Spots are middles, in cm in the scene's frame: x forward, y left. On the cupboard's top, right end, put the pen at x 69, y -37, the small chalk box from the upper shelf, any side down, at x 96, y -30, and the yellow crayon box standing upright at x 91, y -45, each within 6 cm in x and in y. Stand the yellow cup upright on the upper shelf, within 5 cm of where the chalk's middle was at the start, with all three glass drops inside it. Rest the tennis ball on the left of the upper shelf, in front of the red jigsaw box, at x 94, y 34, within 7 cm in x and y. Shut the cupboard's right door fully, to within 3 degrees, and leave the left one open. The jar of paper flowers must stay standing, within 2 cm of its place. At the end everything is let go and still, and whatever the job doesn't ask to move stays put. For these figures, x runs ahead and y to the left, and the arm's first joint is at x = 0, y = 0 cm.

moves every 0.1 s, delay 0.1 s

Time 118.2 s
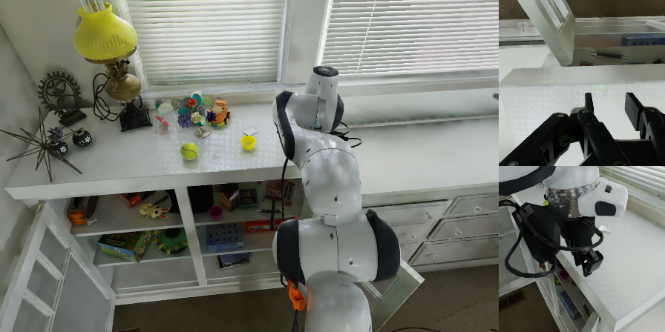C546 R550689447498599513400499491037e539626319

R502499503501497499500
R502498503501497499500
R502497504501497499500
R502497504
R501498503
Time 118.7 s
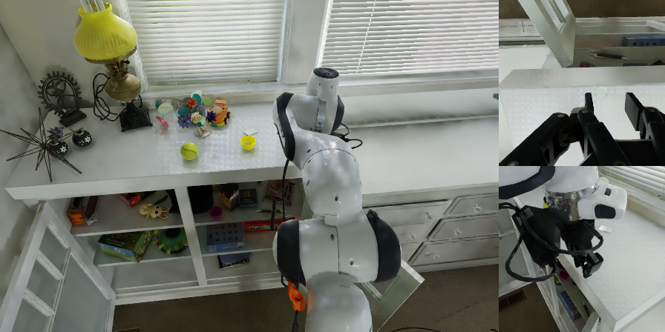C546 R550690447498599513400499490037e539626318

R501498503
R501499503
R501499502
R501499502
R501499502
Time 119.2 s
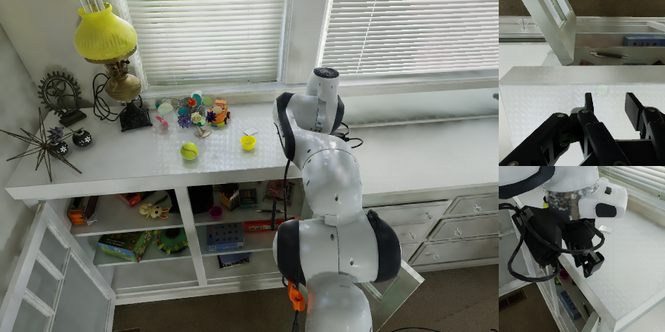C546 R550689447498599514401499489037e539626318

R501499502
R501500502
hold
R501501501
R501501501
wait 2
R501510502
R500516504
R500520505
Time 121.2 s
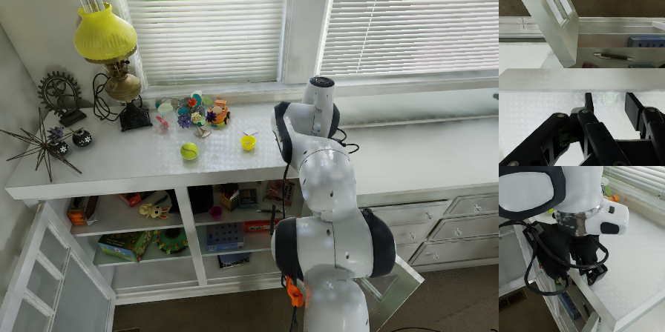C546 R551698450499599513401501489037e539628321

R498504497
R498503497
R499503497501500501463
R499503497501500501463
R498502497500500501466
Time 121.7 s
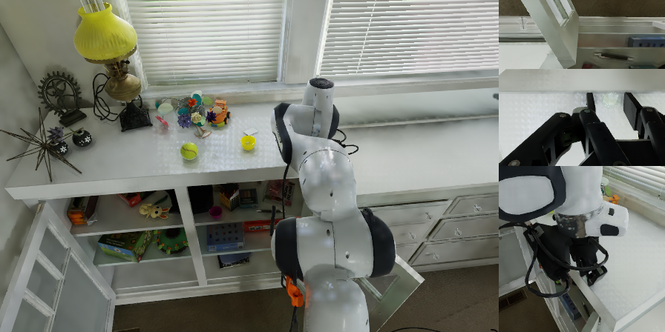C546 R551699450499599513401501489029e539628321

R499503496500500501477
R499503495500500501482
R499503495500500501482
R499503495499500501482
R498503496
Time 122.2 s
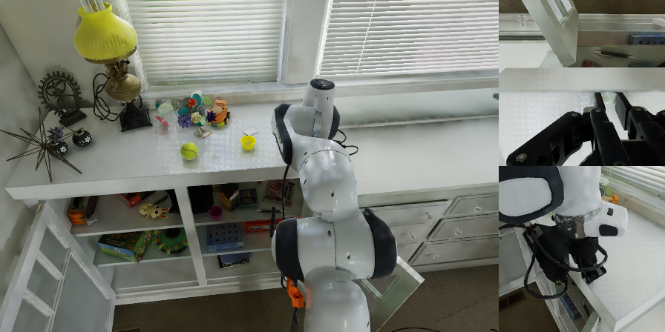C546 R551699450499599515401501489018e539628321

R498503497
R498503498
R498503498
R498503498
R498503498
R498503498
R498503498
R498503498
R498503498
R498503498
R498503498
R498503498
R498503498
R498503498
R498503498
R498503498
R498489498
R498476498
R489458502500500501490
R480439510502499501490
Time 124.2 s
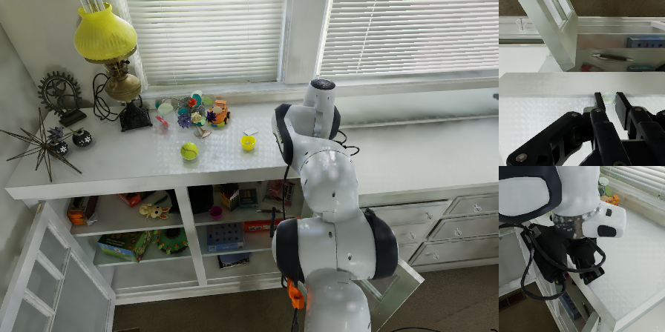C546 R550698448498599513401500489018e539627320

R468444518504499501490
R459457523506499501490
R454473526506500500490
R466484523504501500490
R467488527505502500490
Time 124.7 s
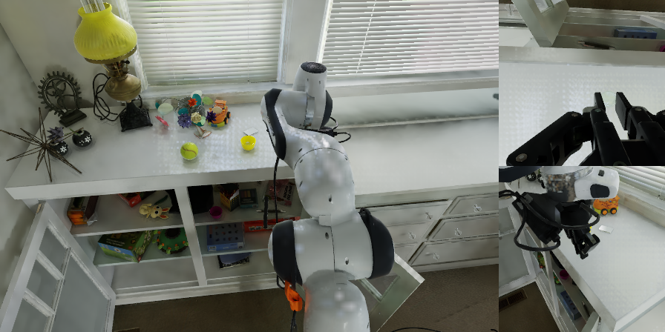C546 R538686451496598517401499484018e537627320

R467489530506502500490
R461488534507501500490
R468487530507502500490
R466487532507502500490
R464486533508502500490
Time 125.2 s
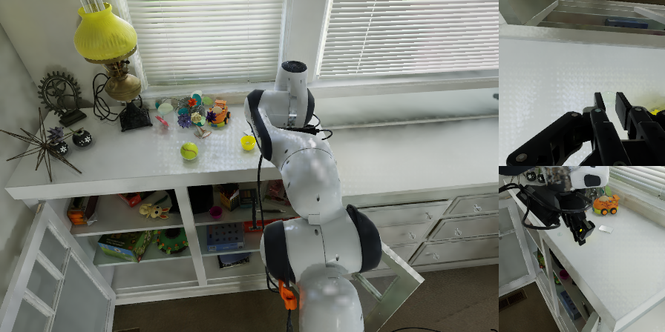C546 R525686456495598520402499481018e533630323

R459486535509501501490
R467487531507502501490
R466487531507502501490
R468487531507502501490
R467486531508502501490
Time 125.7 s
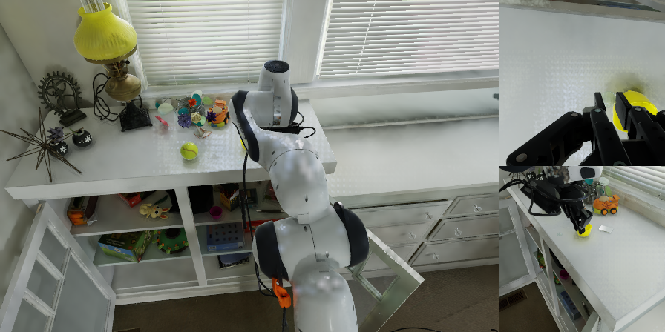C546 R513685462494597525402499479018e530634326

R470487529507502501490
R474490526506502501490
R479493524506502501490
R483494522505502501490
R485494520505503501490
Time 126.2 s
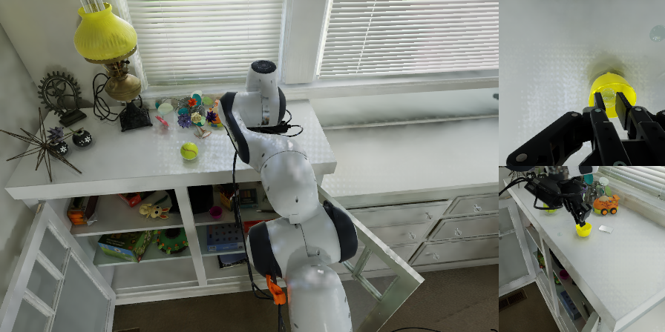C546 R504686466493596529403499477018e527638330

R487493519505503501490
R490494517505503501490
R492496515504503501490
R494497513504503501490
R495496512504503501490
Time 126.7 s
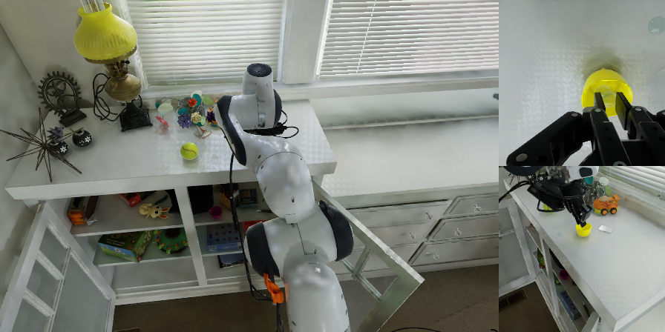C546 R501688469493595530403500477018e526640331

R495494511503503501490
R495492509503503501490
R495491509503503501490
R495490509503503501490
R495490509503503501490
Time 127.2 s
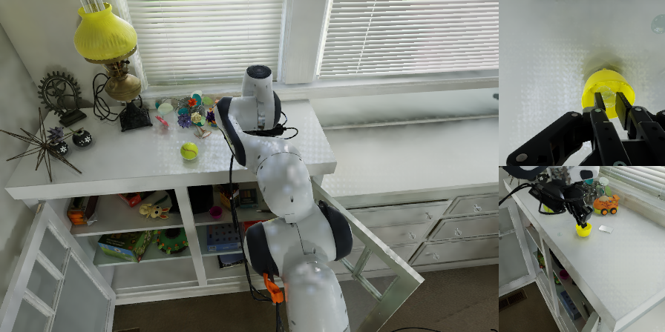C546 R501689469493595530403500477018e526640331

R496491508503502501490
R497493507
R499496505
R500499504
R501501502
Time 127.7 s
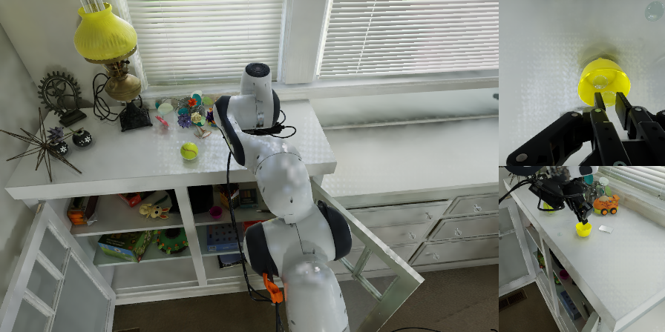C546 R500687471492594533402499479018e526641332

R501501501
R502501500
R502500500
R502499500
R502499500
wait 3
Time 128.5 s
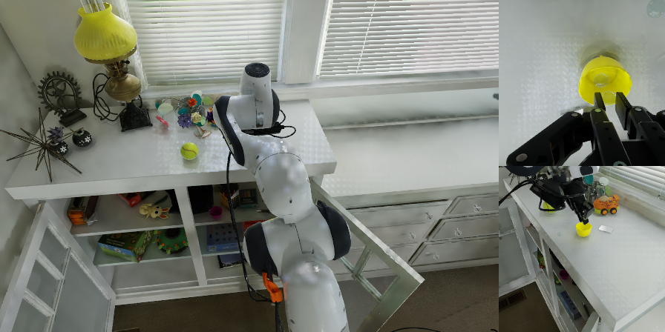C546 R500687472493594533402500480018e525642332

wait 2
R501504499
R501508499
R501512499
R501514499
R501515498
R500514497
R500510496
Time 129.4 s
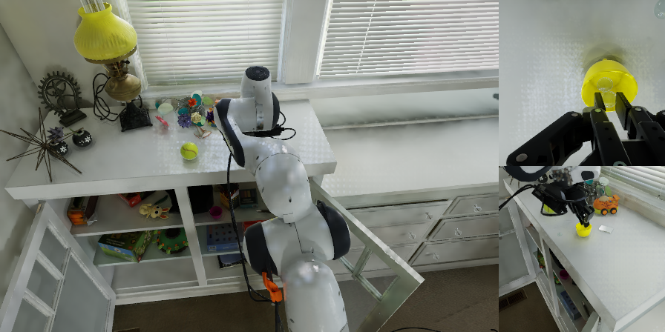C546 R501690472493594533402500480018e525642333

R499507496
R499504495500499500514
R498503495500499500508
R498502495499499500508
R498502495
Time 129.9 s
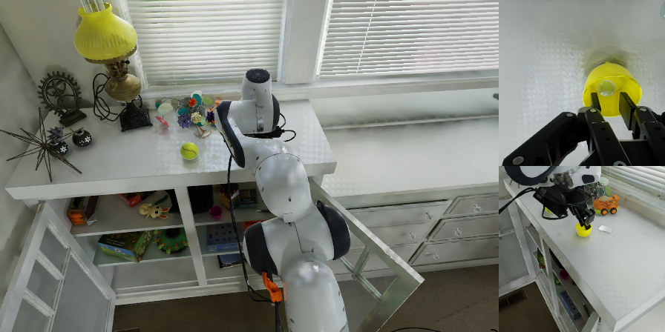C546 R501692473493594534402500480025e525642333

R498502495
R498501495
R498500495
R499498496
R500498497
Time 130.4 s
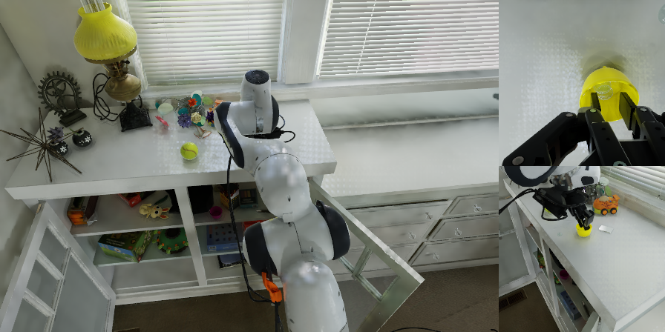C546 R500693472493594533402500480026e525642332

R501498498
R501487499
R500476500
R496472487497499499512
R492472473493498498512
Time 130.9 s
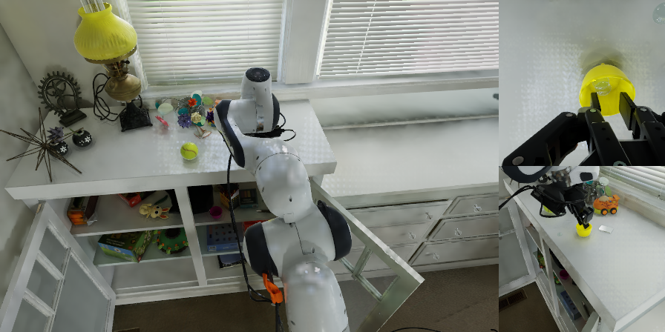C546 R500689471492594533402499479027e525640331

R491476467491498497509
R489484461489497496500
R491491460488497495500
R493497463489498495500
R496500469491498495500
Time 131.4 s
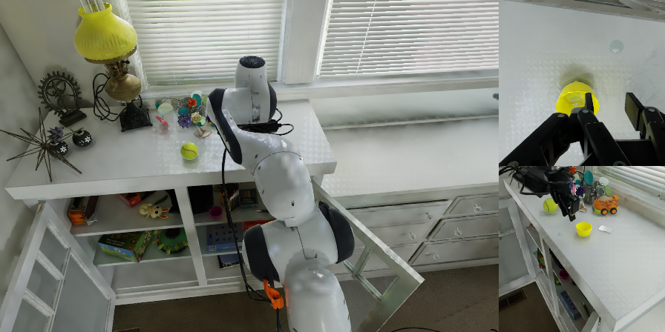C546 R495682458492597522403497475037e525636327

R500506476493499495500
R503511481495500495500
R505514485496500495500
R505513488496500495500
R505510491498501496500
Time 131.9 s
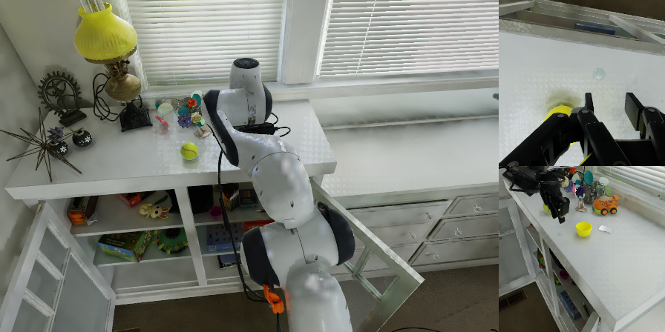C546 R492685450493599515404497473037e524634325

R505508495499501496500
R506508497500501496500
R506508500500501496500
R506509502501501497500
R505506503501501497500
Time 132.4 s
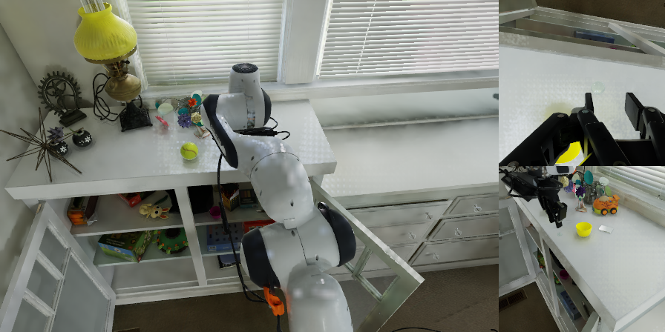C546 R492688448493599512404497473037e524633324

R505503503501501497500
R504500503501501497500
R504499503502501497500
R504499503502501497500
R504499503501501497500
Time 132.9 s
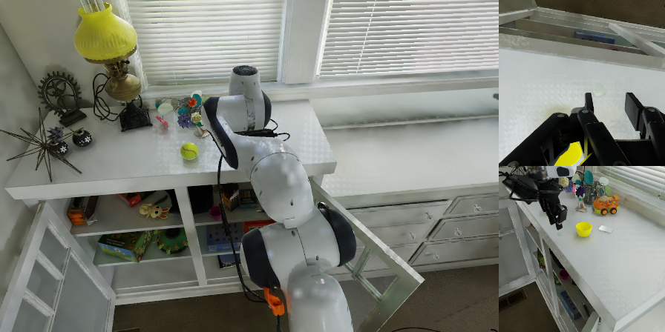C546 R493690448494599512404497473037e524633324

R504499502501501497500
R502500502
R501500502
hold
hold
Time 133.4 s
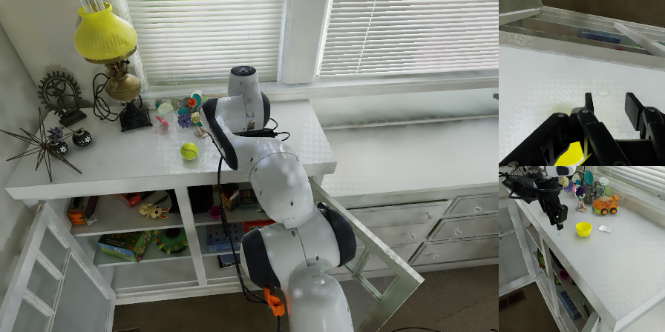C546 R494690448496599513404500473037e524633323

hold
hold
hold
R499508503
R499514504
R499520504
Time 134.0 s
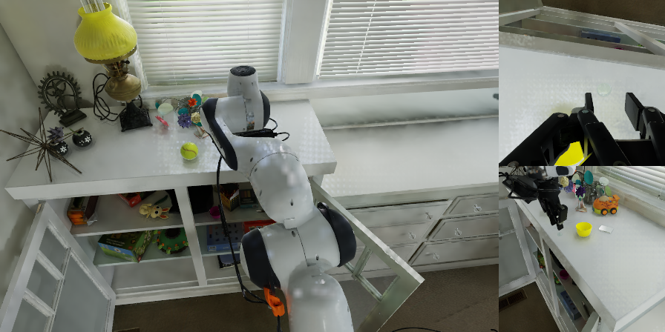C546 R494690448496599513403500474037e524633323

R499518504
R499518503
R499515503
R499515502
R499514502
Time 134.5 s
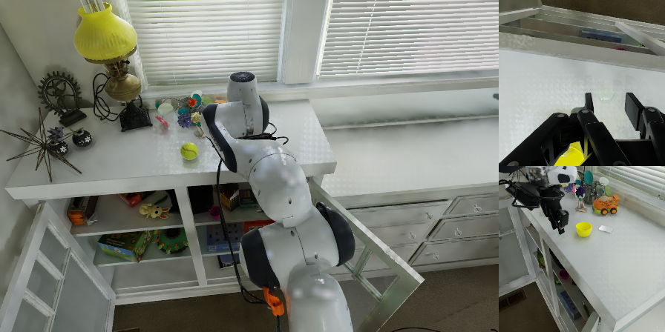C546 R493695449496599513403500474037e524633324

R500514502
R500514502
R500513502
R500510501
R500507501
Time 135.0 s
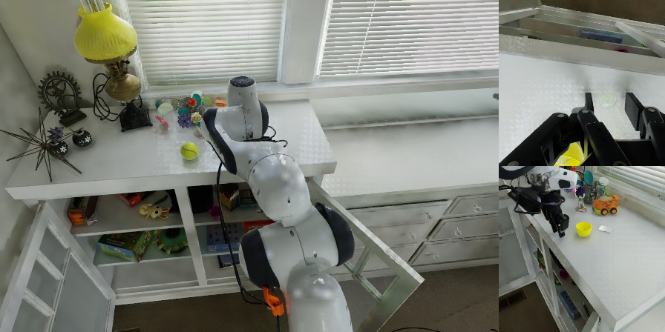C546 R493698449496599513403500474037e523633324

R500505501
R500504501
R500504501500500500463
R500504501500500500463
R500503501500500500466
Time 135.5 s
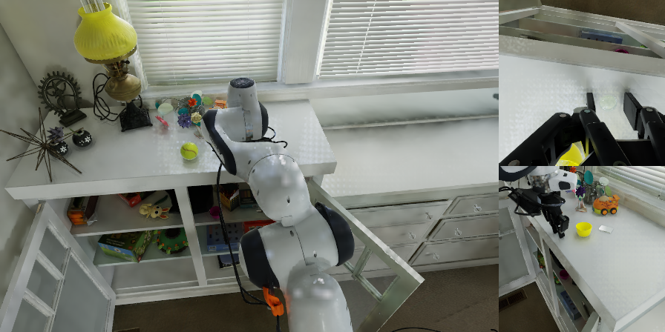C546 R493699449496599513403500474029e523633324

R501503501500500500477
R501503501500500500483
R501503501500500500483
R501503501500500500483
R501503501
R501503501
R501503500
R501503500
R501503500
R501503500
R501503500
R501503500
R501503500
R501503500
R501503500
R501503500
R501503500
R501503500
R501503500
R501503500
R501503500
R501492500
R501481500
R503464503
R503446507501500500490
R506446519505501501490
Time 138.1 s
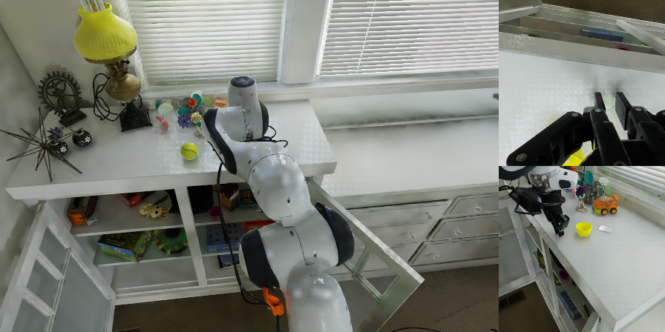C546 R494696450497599514403500474018e524634324

R509455532508502503490
R511469535508503503490
R511481538508503503490
R507486539508502504490
R503487536508502504490
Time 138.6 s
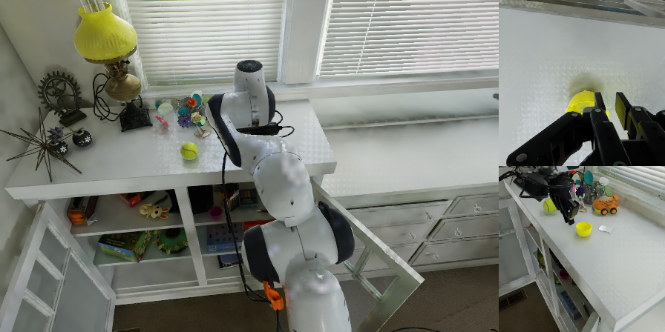C546 R499685460497597524403502478018e525636327

R501486530507501504490
R499489524506501504490
R498491518505500504490
R497493514504500504490
R497493511503500504490
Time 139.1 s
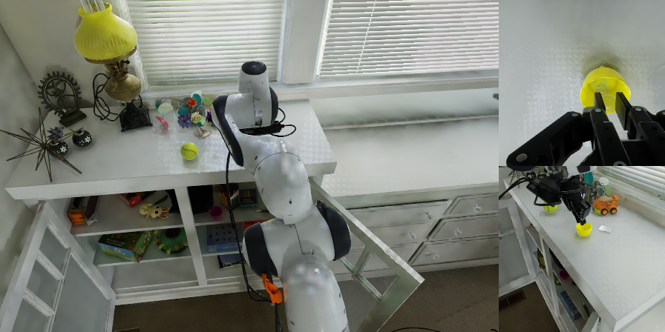C546 R501687469496595531402503480018e525641332

R497492508502500504490
R497493506502500504490
R497494504501500504490
R496496502501499503490
R496494500501499503490
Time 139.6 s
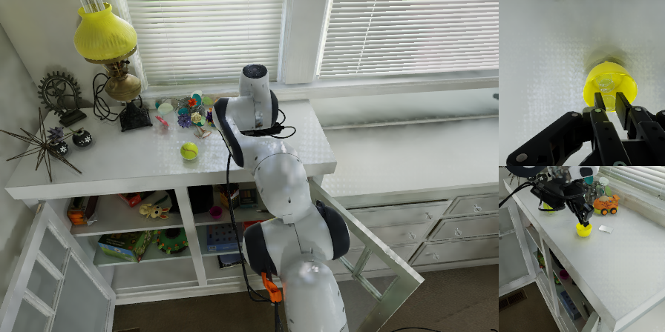C546 R501689471496594533402503480018e525642332

R496492500500499503490
R496490498500499503490
R496489498500499503490
R496489498500499503490
R496489498500499503490
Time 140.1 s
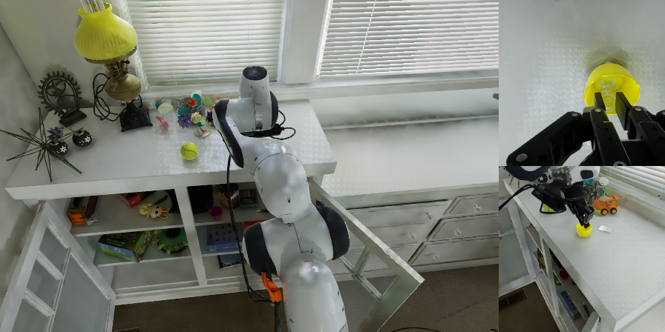C546 R501690472496594533402503480018e525642333

R497489498500499503490
R498490498
R500492498
R501496498
R501499497
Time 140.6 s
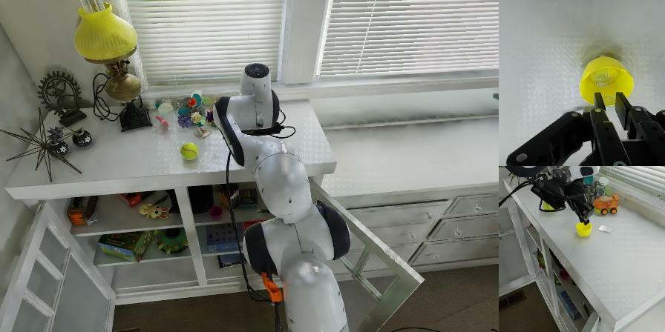C546 R500687472493594534402500480018e525642332

R500501497
R499501498
hold
hold
hold
